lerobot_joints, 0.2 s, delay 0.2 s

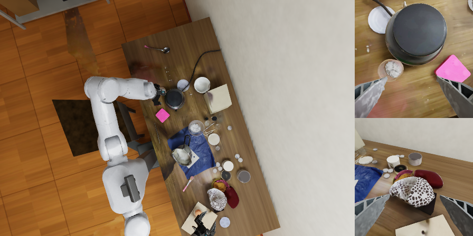R joints -15 22 -21 -111 70 1 18, 346 -413 192, 75 28 -61, 35 -94 0, 82. L joints 113 35 -55 -113 -104 11 -6, 274 423 114, 25 -7 -97, -24 -97 1, 81. Camera 324 181 1450, 2 5 -100, 95 -31 0
{"right_j1.pos": -14.9, "right_j2.pos": 22.5, "right_j3.pos": -20.7, "right_j4.pos": -110.7, "right_j5.pos": 70.2, "right_j6.pos": 0.9, "right_j7.pos": 17.9, "right_grip.pos": 99, "left_j1.pos": 113.1, "left_j2.pos": 34.5, "left_j3.pos": -55.2, "left_j4.pos": -112.9, "left_j5.pos": -104.5, "left_j6.pos": 10.6, "left_j7.pos": -5.6, "left_grip.pos": 98}

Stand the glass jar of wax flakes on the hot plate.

{"right_j1.pos": -14.9, "right_j2.pos": 22.5, "right_j3.pos": -20.7, "right_j4.pos": -110.7, "right_j5.pos": 70.2, "right_j6.pos": 0.9, "right_j7.pos": 17.9, "right_grip.pos": 99, "left_j1.pos": 118.1, "left_j2.pos": 34.0, "left_j3.pos": -56.1, "left_j4.pos": -103.0, "left_j5.pos": -90.9, "left_j6.pos": 5.8, "left_j7.pos": -17.7, "left_grip.pos": 100}
